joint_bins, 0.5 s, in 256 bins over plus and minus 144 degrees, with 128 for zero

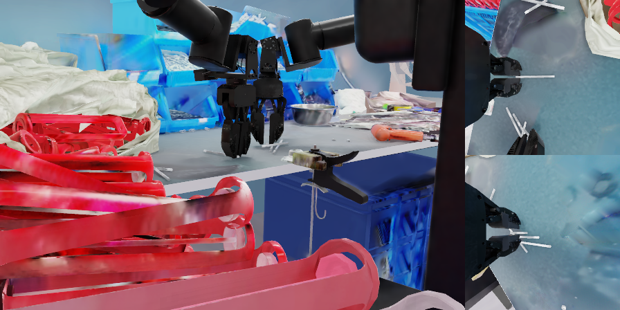R joints -52 -54 72 -103 -167 -13 -74, 391 -196 20, -11 17 -98, -85 -53 0, 15. L joints -76 18 -103 -92 156 10 71, 360 -28 16, 0 0 -100, -1 -100 0, 5. Camera -336 820 239, 63 -75 -21, -77 -64 1

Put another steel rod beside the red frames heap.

130 128 126 128 129 128 127 0 128 128 128 128 128 129 128 63
